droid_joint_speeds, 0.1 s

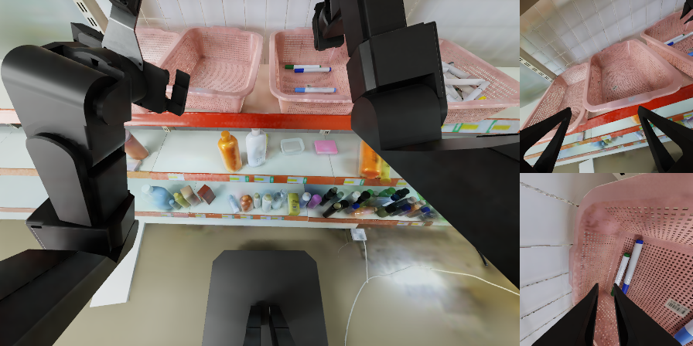R joints -68 1 14 -55 -100 -80 -5, 817 -151 97, 68 -2 -73, -72 -19 -67, 22. L joints 27 -24 -12 136 10 0 -89, 529 216 171, 93 0 -37, -15 -91 -39, 99. Torso joints 40. Base. Camera 218 26 338, 50 0 -87, 1 -100 0

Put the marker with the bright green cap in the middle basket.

[0.17, 0.24, 0.15, -0.50, -0.06, -0.01, 0.20, 0.78, 0.00, 0.00, 0.00, 0.00, 0.00, 0.00, 0.00, 0.01, 0.000, 0.000, 0.000, -0.01]
